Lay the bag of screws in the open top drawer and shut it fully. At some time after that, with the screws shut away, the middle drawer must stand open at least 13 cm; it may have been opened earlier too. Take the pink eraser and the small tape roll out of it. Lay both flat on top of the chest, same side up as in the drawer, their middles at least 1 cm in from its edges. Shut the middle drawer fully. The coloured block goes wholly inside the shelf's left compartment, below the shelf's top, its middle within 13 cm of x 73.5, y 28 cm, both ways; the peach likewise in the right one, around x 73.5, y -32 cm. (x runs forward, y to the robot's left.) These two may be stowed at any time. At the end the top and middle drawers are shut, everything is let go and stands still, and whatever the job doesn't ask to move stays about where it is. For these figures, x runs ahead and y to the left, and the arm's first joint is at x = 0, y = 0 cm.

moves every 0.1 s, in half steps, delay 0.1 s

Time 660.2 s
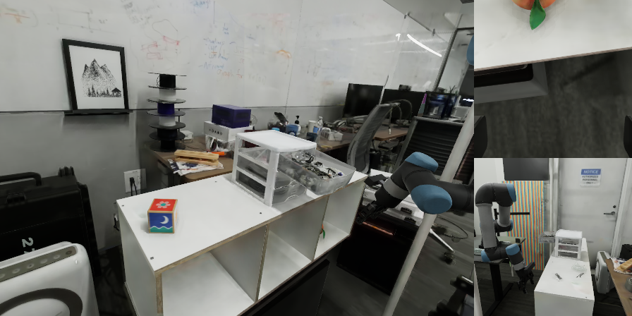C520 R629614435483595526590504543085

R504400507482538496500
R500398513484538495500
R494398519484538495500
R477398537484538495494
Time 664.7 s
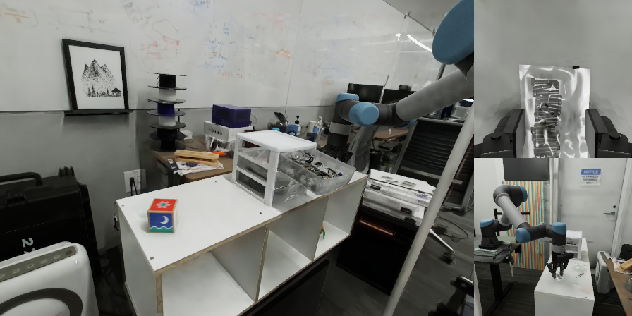C520 R602587471500600500598500481037

hold
hold
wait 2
R498470488
R493442474
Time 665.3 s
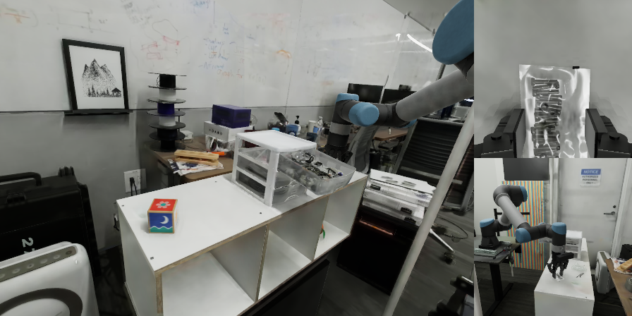C520 R602586471500600500598500481037

R481424440
R470426414
R465426396
R465426396
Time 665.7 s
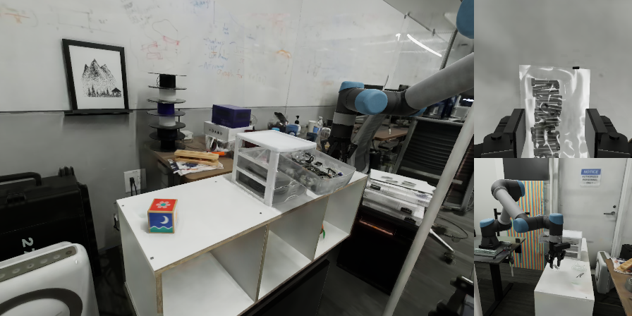C520 R597571455500600500598500481037

R463428397
R462428396
R459428397
R455428399
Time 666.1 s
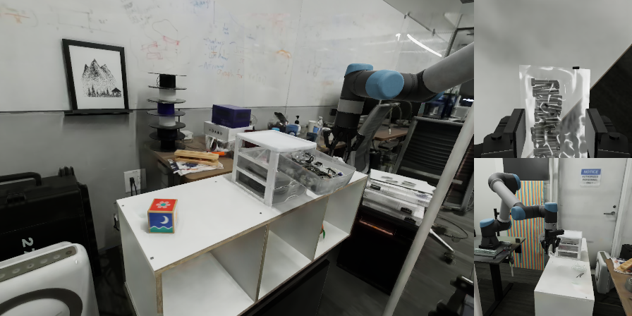C520 R591560438500600500598500481037

R448428403
R445430402
R440430405
R436432407
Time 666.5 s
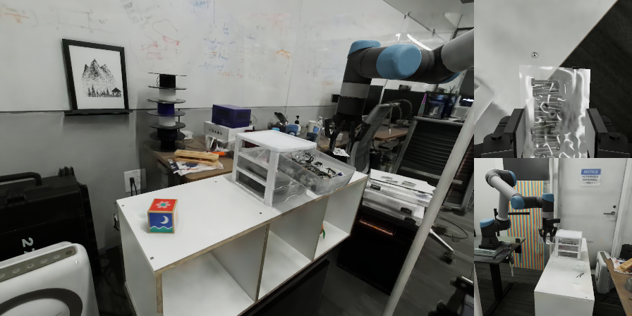C520 R580546419500600500598500481037

R433432409
R435432408
R435432408
R435432408
